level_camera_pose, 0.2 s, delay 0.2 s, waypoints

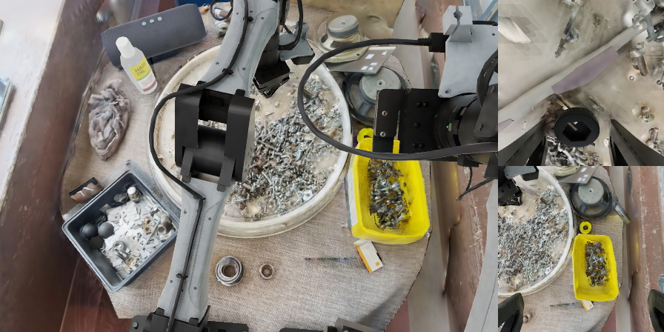R 188 401 199, 4 88 47, 100 -1 -7, 98. L 3 683 443, -1 100 2, 44 2 -90, 51. Camera 718, -4 93 35, 100 4 0
R547600300504588547600499493098 L501671361499600502544502410051

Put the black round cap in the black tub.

L501671361500600501544501410052
